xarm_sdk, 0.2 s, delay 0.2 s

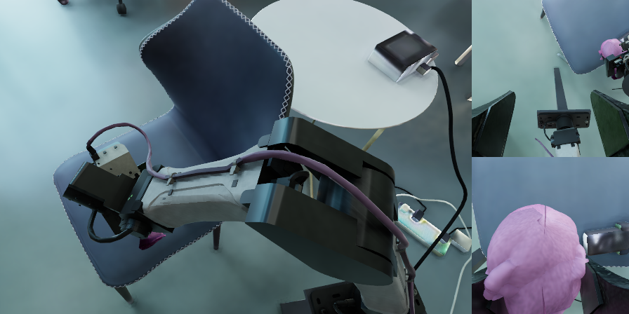R 254 115 572, 50 25 -83, 44 -90 -1, 63. L 280 332 899, 45 -1 -89, 0 -100 1, 87. Camera 31 -6 1162, 47 -16 -87, -19 -98 8
right.set_servo_cartesian([254.2, 115.2, 572.0, -179.2, -34.2, 25.5])
right.set_gripper_position(613)
left.set_servo_cartesian([280.4, 332.3, 898.8, 179.6, -26.9, 0.1])
left.set_gripper_position(850)

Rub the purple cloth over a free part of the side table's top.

right.set_servo_cartesian([281.8, 143.9, 517.2, -179.3, -36.0, 25.1])
right.set_gripper_position(579)
left.set_servo_cartesian([280.4, 332.2, 898.8, 179.5, -26.9, 0.0])
